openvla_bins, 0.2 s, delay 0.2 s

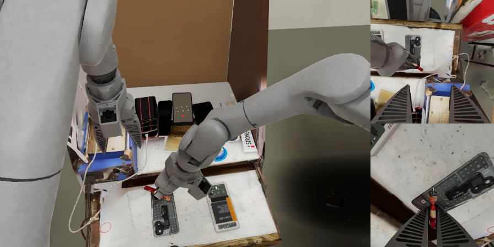R -78 212 1013, -34 48 81, -49 64 -59, 15. L -165 57 851, 1 65 76, -98 15 -12, 81. Camera 906, -2 -69 -73

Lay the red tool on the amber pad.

141 121 109 128 128 128 23 128 128 128 128 128 128 173
